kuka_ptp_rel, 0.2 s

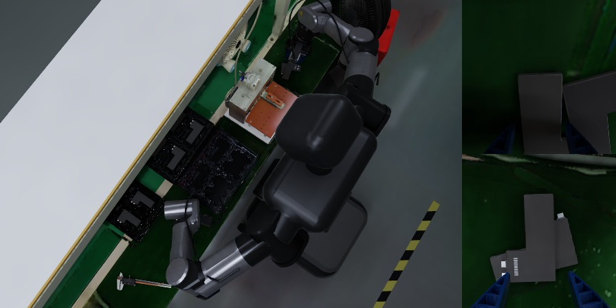R joints -21 -67 20 -51 91 -78 -39, 277 -509 56, -6 25 -97, 97 23 0, 50. L joints -39 73 -72 -104 -121 -58 25, 267 361 17, -2 10 -99, -25 96 10, 41. Camera 139 212 1341, 9 -14 -99, -82 -57 0

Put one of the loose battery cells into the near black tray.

R: GRIP(49.9)
L: PTP_REL {A1 0.12, A2 -0.12, A3 -0.06, A4 0.32, A5 -0.06, A6 0.27, A7 0.13}
L: GRIP(33.3)
